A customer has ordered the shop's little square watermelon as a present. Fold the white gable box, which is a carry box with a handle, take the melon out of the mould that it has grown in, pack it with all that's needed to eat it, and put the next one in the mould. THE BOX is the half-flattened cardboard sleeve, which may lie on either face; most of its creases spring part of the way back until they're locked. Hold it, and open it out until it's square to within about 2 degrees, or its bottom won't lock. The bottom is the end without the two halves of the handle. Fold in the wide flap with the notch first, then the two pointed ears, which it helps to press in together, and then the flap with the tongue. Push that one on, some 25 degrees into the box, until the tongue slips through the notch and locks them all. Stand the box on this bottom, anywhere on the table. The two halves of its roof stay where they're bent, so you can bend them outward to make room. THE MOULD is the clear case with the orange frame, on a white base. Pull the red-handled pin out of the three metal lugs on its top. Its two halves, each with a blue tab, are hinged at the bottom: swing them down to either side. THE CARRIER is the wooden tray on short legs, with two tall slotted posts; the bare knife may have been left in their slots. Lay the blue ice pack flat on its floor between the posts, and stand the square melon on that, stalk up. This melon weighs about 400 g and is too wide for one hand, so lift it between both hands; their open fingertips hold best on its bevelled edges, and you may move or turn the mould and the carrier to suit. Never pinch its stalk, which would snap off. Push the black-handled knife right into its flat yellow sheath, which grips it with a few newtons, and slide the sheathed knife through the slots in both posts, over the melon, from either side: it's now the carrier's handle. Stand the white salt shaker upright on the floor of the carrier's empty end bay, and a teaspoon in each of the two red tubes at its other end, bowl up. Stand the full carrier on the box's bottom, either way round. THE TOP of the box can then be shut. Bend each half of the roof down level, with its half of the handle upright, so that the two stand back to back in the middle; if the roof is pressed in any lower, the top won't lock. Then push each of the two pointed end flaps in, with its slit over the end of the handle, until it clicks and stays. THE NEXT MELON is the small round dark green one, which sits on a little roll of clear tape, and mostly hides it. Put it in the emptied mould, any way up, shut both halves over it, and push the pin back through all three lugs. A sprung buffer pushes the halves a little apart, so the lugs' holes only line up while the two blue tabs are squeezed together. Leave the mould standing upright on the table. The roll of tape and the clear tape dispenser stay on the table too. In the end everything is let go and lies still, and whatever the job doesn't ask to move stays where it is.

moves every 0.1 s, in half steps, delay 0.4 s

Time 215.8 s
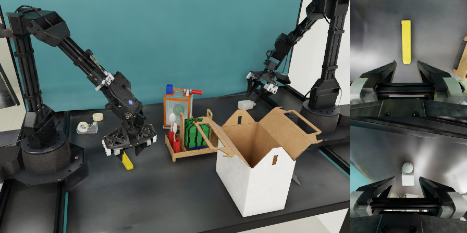C529 R586649548454587481537500407053 L462645443482593533588500548045

R490516491
R490516491500496500500
R490514491
R492512492
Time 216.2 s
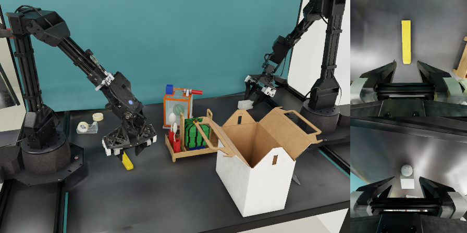C529 R584653546454587481536499407053 L462645443482593533588500548045

R495508495
R497504495
R497502497
R497500497
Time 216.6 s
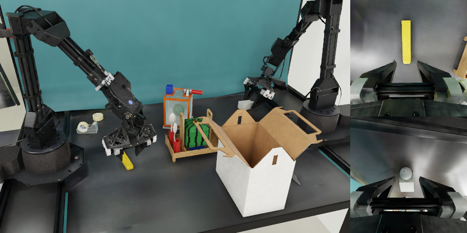C529 R583655545454587481536499407053 L462645443482593533588500548045

R497500497501496498460
R497500497500496500460
R496500499500498500472
R500500500500498500481
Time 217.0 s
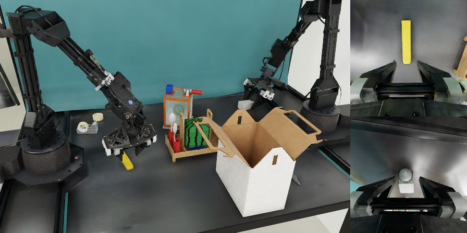C529 R583656545454587481536499407053 L462645443482593533588500548045

R498498501500500500481
R498498501500500500481
hold
hold
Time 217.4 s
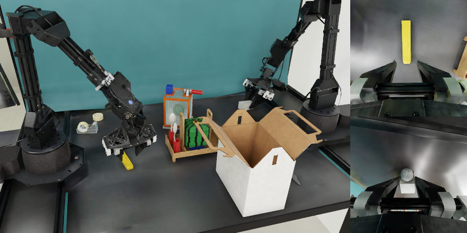C529 R583656545454587480537499407031 L462645443482593533588500548045

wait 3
R500474500502500501490
R501448498502498501490
R493440490515486500490
R487448480523474498490
R483468472530466498490
R484482468530466498490
R484490467532466498490
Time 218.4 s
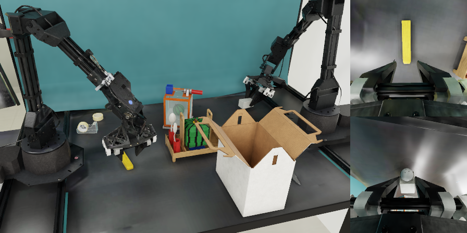C529 R582651544455587480539499408031 L462645443482593533588500548045

R486492467532464498490
R486492469531462500490
R486490469531462502490
R486492469529464502490
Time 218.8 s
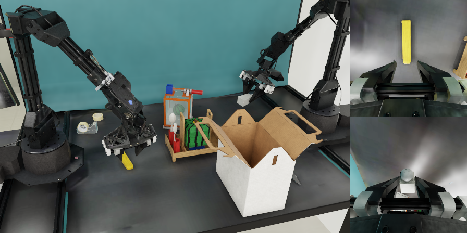C529 R579646540459590487558514419031 L462645443482593533588500548045

R486492469529464502490
R486492469531464502490
R486494467531462502490
R486492469530462504490
